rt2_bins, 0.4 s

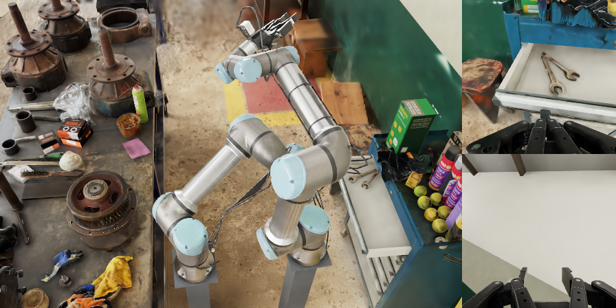R 485 -206 1403, 42 -83 37, -87 -25 43, 56. L 412 -478 612, 5 -74 -68, -100 -7 0, 0. Camera -790 202 2138, 67 -10 -73, -15 -99 0

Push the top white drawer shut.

0 128 128 128 128 128 128 93 127 113 128 128 128 128 255
